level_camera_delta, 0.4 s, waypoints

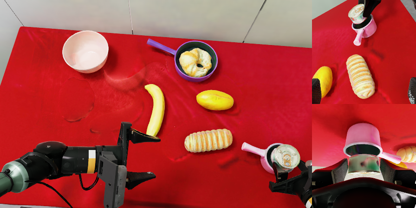R 367 768 109, -6 71 70, -99 1 -10, 63. L -10 644 110, 92 39 9, -12 49 -86, 82. Camera 863, 0 93 36, 100 0 0

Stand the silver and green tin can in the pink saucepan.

R502506502500500499495 L500500500500500500501
